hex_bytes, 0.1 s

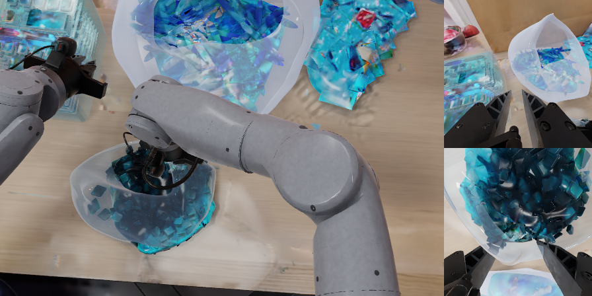R -96 1033 306, 0 100 0, -91 0 40, 61. L -243 876 435, 20 72 67, 93 7 -36, 19. Camera 1098, 0 95 30, 100 0 0

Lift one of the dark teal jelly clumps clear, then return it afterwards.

8007FF811800800800468800800800800800800C6A
